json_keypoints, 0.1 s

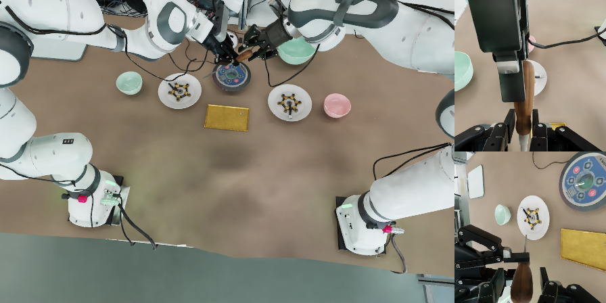R 450 -22 355, -2 71 -71, 1 -71 -71, 49. L 445 11 326, 2 -70 -72, -100 2 -5, 24. Camera -230 -12 1044, 40 3 -92, 9 -100 1
{"right": {"points": [452.1, -107.4, 439.6, 449.7, 1.9, 379.3, 450.6, -46.7, 330.5]}, "left": {"points": [442.9, 95.1, 411.7, 423.2, 11.7, 324.8, 467.5, 10.8, 326.9]}}

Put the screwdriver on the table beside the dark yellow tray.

{"right": {"points": [453.1, -117.5, 449.1, 450.4, -8.2, 388.8, 451.6, -56.8, 340.1]}, "left": {"points": [443.0, 95.1, 411.8, 435.4, 11.4, 325.5, 455.4, 11.0, 326.5]}}
